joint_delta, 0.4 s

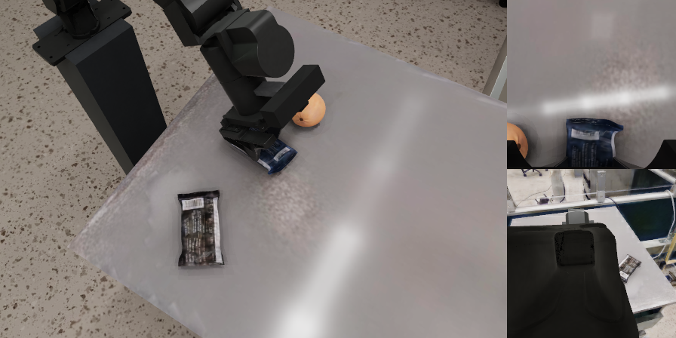R joints 2 113 75 -17 -1 0, 458 21 19, 57 4 -82, 4 -100 -1, 46. Camera 658 -235 556, -30 35 -89, 75 66 1

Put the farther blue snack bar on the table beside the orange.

R499501510499497495455
